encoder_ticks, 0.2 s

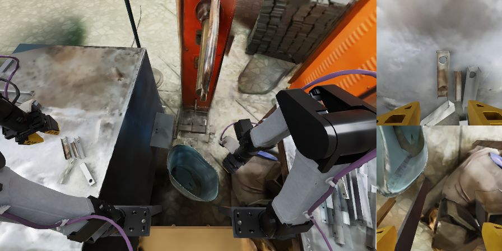R joints 8 119 33 -4 -3 -32, 218 -191 -131, -1 5 -100, 65 -76 -4, 73. L joints 45 111 87 -69 0 12, 247 476 84, -3 -3 -100, 54 -84 1, 40. Camera 57 5 560, 43 1 -90, 1 -100 -1
2143,3405,2420,2003,2015,1680,73,2556,3306,3035,1262,2046,2189,40

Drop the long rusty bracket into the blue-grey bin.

2139,3382,2416,1986,2045,1683,74,2559,3303,2992,1327,2045,2210,39
